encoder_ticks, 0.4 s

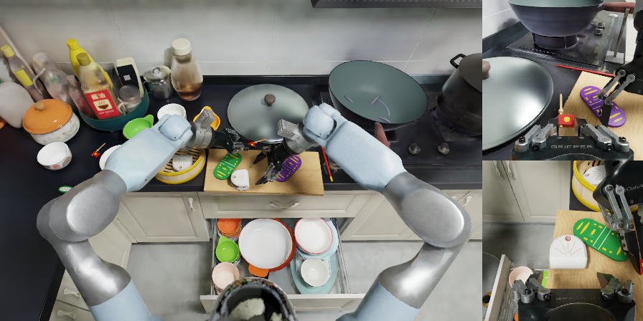R joints -103 -63 72 76 83 -14 -66, 529 -32 71, -3 57 -82, 100 5 0, 82. L joints 101 69 -59 -77 -119 7 43, 629 -19 101, 29 -77 -57, -93 -36 0, 23. Camera 2 18 891, 58 0 -82, 0 -100 0
872,1335,2872,2913,2994,1887,1296,82,3195,2834,1378,1175,695,2122,2543,23

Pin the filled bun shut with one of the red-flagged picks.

872,1335,2872,2913,2994,1887,1296,83,3023,2786,1397,1005,709,2139,2418,0
